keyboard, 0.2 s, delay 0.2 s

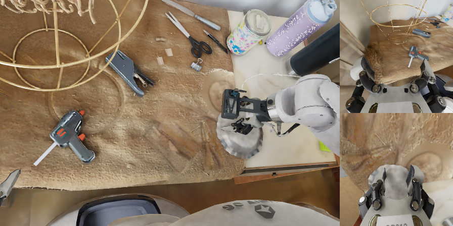R 382 695 249, -42 90 6, 14 0 99, 56. L -161 565 88, 18 27 95, 98 -1 -19, 126. Camera 719, 28 90 33, 95 -30 0

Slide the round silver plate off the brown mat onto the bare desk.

R> d6 r1 s3 x1
